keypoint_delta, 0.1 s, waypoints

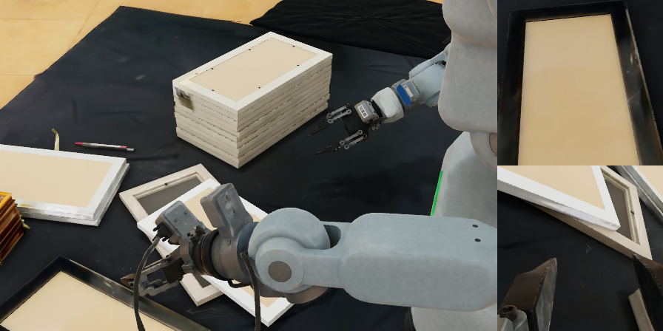R 147 769 1100, -89 37 -28, -45 -62 64, 42. L -156 661 638, -69 55 46, 58 4 82, 101. Camera 893, 0 60 80, 100 0 0

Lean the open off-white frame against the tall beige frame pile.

R480524487506498490506491466
